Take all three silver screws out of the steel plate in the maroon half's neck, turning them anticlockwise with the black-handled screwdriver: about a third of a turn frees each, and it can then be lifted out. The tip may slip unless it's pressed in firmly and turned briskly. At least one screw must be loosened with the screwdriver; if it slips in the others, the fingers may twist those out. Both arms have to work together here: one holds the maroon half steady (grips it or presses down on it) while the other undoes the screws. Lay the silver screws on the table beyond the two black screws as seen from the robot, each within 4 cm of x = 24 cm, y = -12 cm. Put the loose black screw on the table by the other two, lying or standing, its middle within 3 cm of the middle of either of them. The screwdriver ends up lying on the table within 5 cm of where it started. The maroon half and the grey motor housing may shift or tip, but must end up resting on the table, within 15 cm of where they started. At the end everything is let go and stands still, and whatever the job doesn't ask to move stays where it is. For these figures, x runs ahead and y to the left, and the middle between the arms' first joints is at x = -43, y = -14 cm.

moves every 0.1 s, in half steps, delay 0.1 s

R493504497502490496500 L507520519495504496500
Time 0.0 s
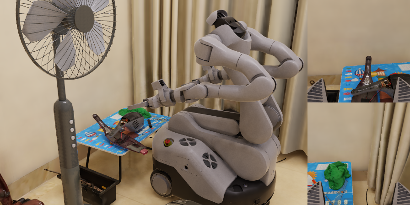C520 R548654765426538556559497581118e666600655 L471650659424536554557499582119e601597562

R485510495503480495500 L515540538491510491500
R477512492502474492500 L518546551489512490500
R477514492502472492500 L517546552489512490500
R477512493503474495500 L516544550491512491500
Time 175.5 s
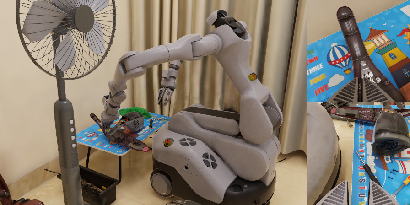C520 R507685750468579447414499550034e612585782 L422703698469581550586501551005e469571599

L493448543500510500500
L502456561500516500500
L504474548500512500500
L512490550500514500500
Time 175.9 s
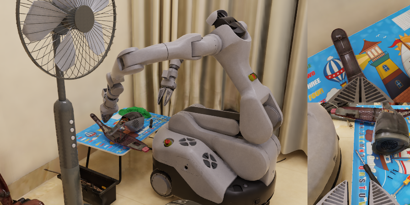C520 R507685750468579447414499550034e612585782 L422694706472581552589501546000e469568602

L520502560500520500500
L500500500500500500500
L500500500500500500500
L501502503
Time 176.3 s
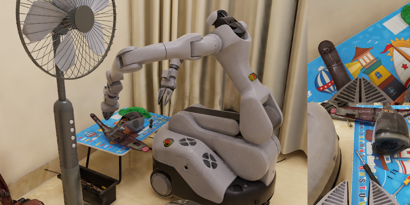C520 R507685750468579447414499550034e612585782 L423693711475581553591500541000e468568607

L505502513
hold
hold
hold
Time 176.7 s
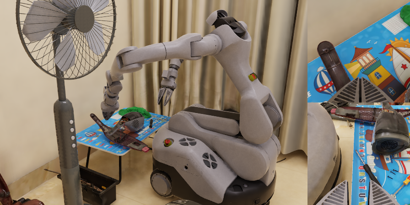C520 R507685750468579447414499550034e612585782 L423694712476581554592500540000e467567607

hold
L494500480491494496540
L490498460485488491540
L489492473489492495540
L490494478491492496540
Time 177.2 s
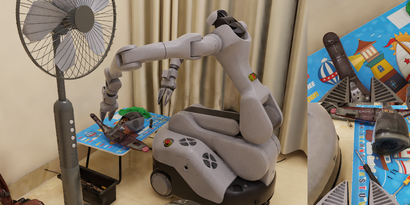C520 R507685750468579447414499550034e612585782 L422694707477585547590500544046e467566608

L494498475490490493540
L492496474489490495527
L492496479491492496512
L494496484493494497500
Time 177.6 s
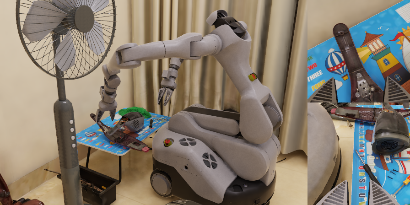C520 R507685750468579447414499550034e612585782 L422694702478589539587499550088e467564610

L495496491495496497500
L500500496495496497500
L503502495493494497500
L506504492493494497500
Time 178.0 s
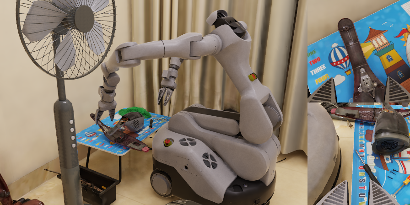C520 R507685750468579447414499550034e612585782 L421694700479591535585500552088e467563612

L505502494493494497500
L504504491492494494500
L502500496495496497500
hold
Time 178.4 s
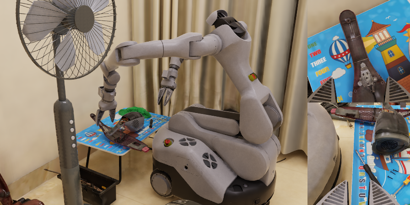C520 R507685750468579447414499550034e612585782 L422695698480593529583500556088e467563615

hold
hold
hold
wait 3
L499500502505510503466
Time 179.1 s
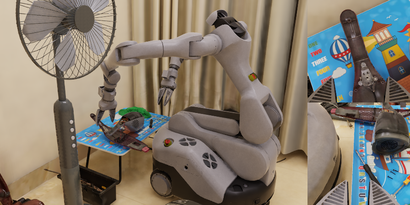C520 R507685750468579447414499550034e612585782 L422694698480594529583500556088e467562614

L500500500509520504466
L499504493511526505483
L500504491513528506505
L500504491514530507500
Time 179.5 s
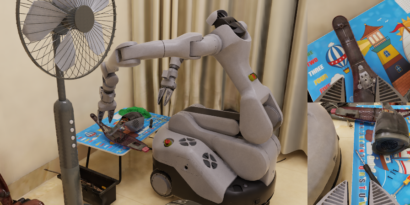C520 R507685750468579447414499550034e612585782 L422694699482591538590500543053e467563610

L500504491514530507500
L500504491513530506500
L501506489513532506500
L499506488513532506500
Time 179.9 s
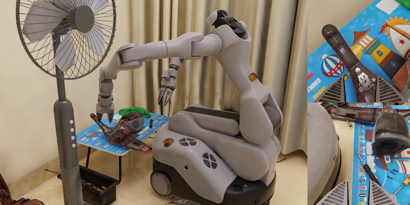C520 R507685750468579447414499550034e612585782 L422694699487585550598502521054e468564603

L499508488513530506500
L501508489514530507500e504530482
L501510487514530507500e503534488
L503514484514530504500
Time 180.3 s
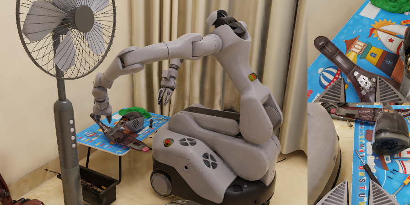C520 R507685750468579447414499550034e612585782 L422693699496579561600506499054e469568601

L502512486513532506500
L502508492512532508500
L505510494513532506500
L505510494511530505500
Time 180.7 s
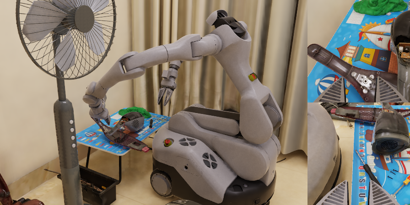C520 R507685750468579447414499550034e612585782 L422694697507573568597512478054e469574603

L506514492508526506500
L505512494505514504500
L507512494
L504506495
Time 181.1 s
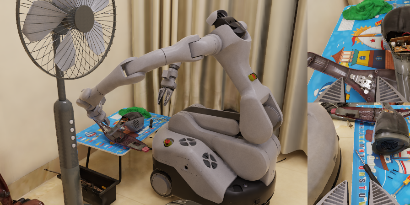C520 R507685750468579447414499550034e612585782 L422695697514569571592517466054e468581610

L502504496
L502504496
L502504496
L502504496
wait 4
L507508508500500500460
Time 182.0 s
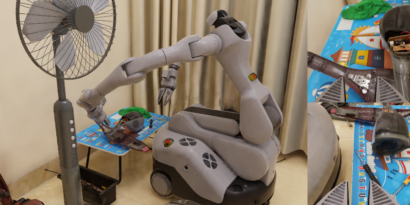C520 R507685750468579447414499550034e612585782 L423695697514569571592516466054e468582610

L516514518500500500460
L525522527500500500475
L527526528
L522520519
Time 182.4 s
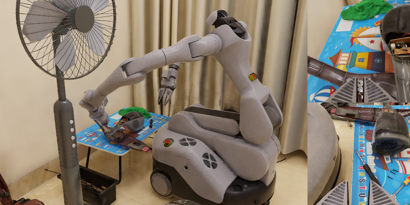C520 R507685750468579447414499550034e612585782 L425698701513569571592518466010e468582611

L520516514
L516516512
L516518514
L513514510
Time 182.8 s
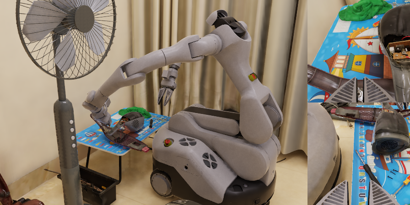C520 R507685750468579447414499550034e612585782 L428700704513569571592518466010e469583611

L509514504
L506516501
L504514500
L504510502
